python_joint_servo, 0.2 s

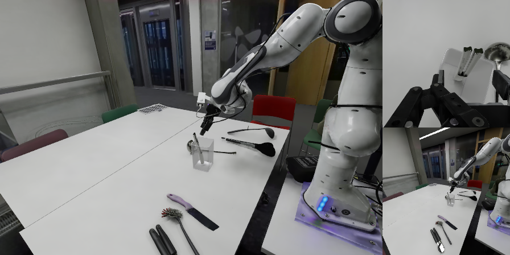R joints 11 -2 -8 -143 35 167 120, 569 11 240, 45 14 -88, 49 -87 11, 67. Camera 90 750 657, 54 -73 -41, -81 -58 -5
arm.servo_j([0.190, -0.032, -0.142, -2.492, 0.604, 2.912, 2.095])
arm.gripper.move(0.067)

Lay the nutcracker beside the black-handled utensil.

arm.servo_j([0.184, 0.016, -0.145, -2.431, 0.574, 2.903, 2.138])
